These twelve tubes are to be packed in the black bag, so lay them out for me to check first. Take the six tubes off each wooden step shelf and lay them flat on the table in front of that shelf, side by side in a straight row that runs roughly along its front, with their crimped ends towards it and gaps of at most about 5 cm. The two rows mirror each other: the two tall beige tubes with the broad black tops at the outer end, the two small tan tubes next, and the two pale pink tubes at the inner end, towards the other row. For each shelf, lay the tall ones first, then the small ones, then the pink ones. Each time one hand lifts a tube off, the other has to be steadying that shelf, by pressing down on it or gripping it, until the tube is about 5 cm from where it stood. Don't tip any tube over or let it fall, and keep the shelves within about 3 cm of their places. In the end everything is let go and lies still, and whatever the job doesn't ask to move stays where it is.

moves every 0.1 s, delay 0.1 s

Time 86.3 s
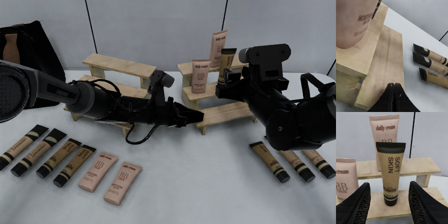C541 R536568370478512597597500522039 L526595355595528517529452417000

R499514530498499500500 L498511500498499502500
R501523518495499499500 L498512500499499503500
R501524512494499499500 L498511499498499503500
R501515508495499499500 L498511499498499503500
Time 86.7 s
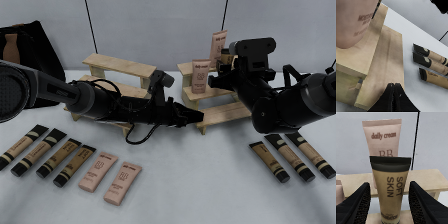C541 R535571377477513597597500523039 L526595355595528517529452417000

R501508507497500500500 L498511500498499503500
R501504504 L498511500498499503500
R502503502 L498511500499499503500
R502503501 L498512499499499503500
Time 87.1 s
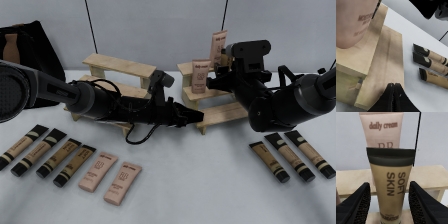C541 R535573379477514596597500523039 L526595355595528517529452417000

R502503501 L498511499499499503500
R502503501 L498511500498499503500
R502503500498500500460 L498512499498499503500
R503503500498500500460 L498511500498499502500
R503502500499500500473 L498511500499499503500
